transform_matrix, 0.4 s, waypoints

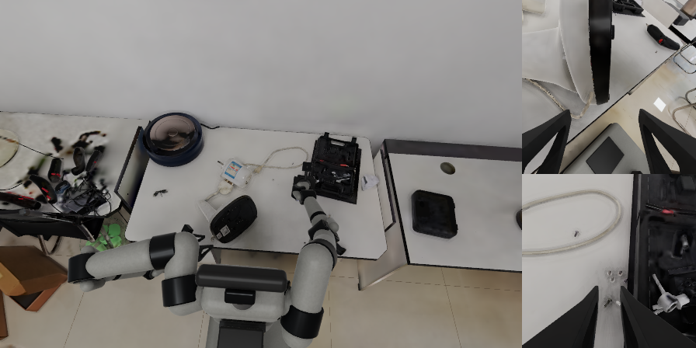R 625 -219 53, 78 -6 -63, -7 -100 1, 21. L 249 193 104, 52 -75 -41, -66 -66 37, 67. Camera -121 -34 1284, 52 2 -85, 7 -100 2
right matrix: 0.625 -0.070 0.777 0.625 -0.038 -0.997 -0.060 -0.219 0.779 0.008 -0.626 0.053; gripper: 0.021
left matrix: 0.552 -0.656 0.516 0.249 -0.079 -0.657 -0.750 0.193 0.830 0.373 -0.414 0.104; gripper: 0.067

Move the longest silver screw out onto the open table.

right matrix: 0.620 -0.087 0.780 0.627 -0.046 -0.996 -0.074 -0.221 0.783 0.010 -0.622 0.051
left matrix: 0.553 -0.655 0.515 0.249 -0.079 -0.657 -0.750 0.193 0.829 0.374 -0.415 0.104; gripper: 0.068
